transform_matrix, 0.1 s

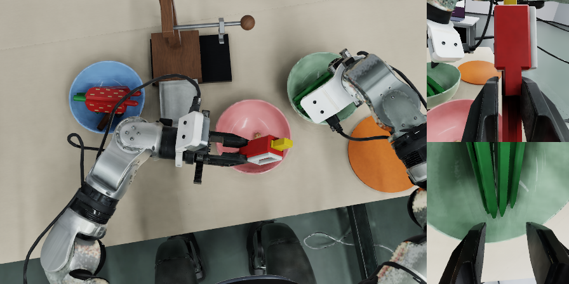R 374 -226 73, 35 -9 -93, 82 51 26, 35. L 248 -38 154, -23 -97 -3, -96 23 13, 15. Camera 146 27 816, 19 -2 -98, -12 -99 0
right matrix: -0.454 0.819 0.350 0.374 0.853 0.513 -0.094 -0.226 -0.256 0.256 -0.932 0.073; gripper: 0.035
left matrix: 0.125 -0.965 -0.231 0.248 -0.056 0.226 -0.973 -0.038 0.991 0.135 -0.026 0.154; gripper: 0.015

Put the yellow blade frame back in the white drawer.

right matrix: -0.545 0.690 0.477 0.356 0.821 0.554 0.136 -0.167 -0.170 0.466 -0.869 0.100; gripper: 0.036
left matrix: 0.290 -0.951 -0.102 0.261 -0.190 0.047 -0.981 -0.005 0.938 0.304 -0.167 0.130; gripper: 0.000
